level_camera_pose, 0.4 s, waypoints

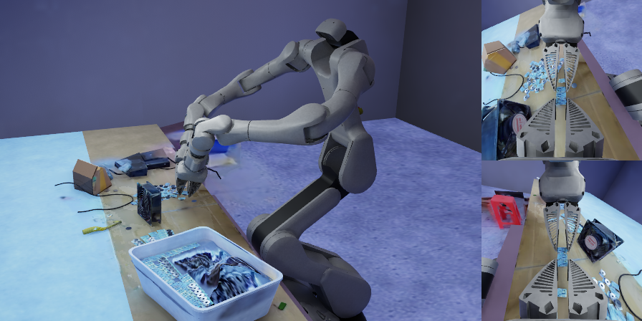R -209 759 1775, -7 64 -76, -97 -23 -11, 26. L -200 750 1725, -26 82 51, 97 24 11, 26. Camera 823, 0 34 94, 100 0 0
R448690694493564424403477489026 L450688681474582551597524511026

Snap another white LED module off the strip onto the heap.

R446690697491574433403479490000 L450688682474582551597524511000
